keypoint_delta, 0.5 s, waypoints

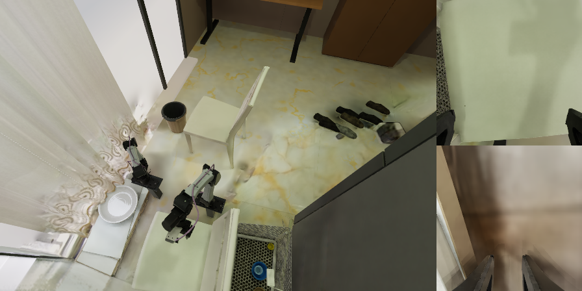R -710 1803 707, -34 79 -52, 41 62 67, 22. L -205 1171 172, -14 89 -44, -94 1 33, 90. Camera 1812, 0 85 52, 100 0 0

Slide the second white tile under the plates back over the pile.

R501518475504496488516514517 L500500500
